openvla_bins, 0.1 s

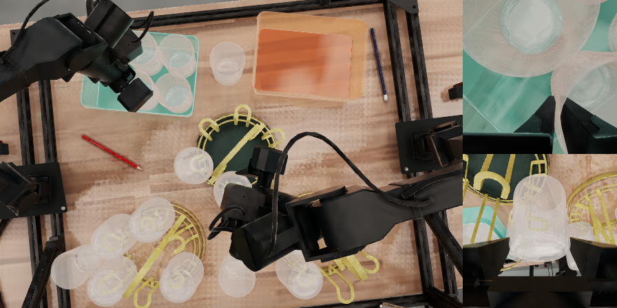R 9 75 601, -55 -11 83, -24 97 -3, 71. L -234 -171 720, 10 -5 99, 68 73 -3, 3. Camera 799, 1 -4 -100

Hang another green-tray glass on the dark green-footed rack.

128 128 131 128 128 128 182 128 128 128 128 128 128 0
